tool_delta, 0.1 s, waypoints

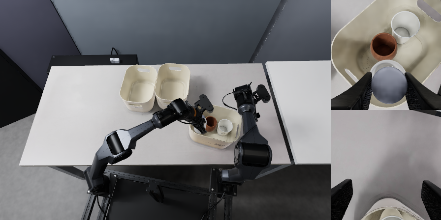R 386 849 440, 46 88 15, 26 3 -97, 84. L 146 828 383, 48 84 24, 44 1 -90, 36. Camera 1045, -1 89 46, 100 2 0

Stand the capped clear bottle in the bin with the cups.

R500500500500500500501 L489499533499491500464
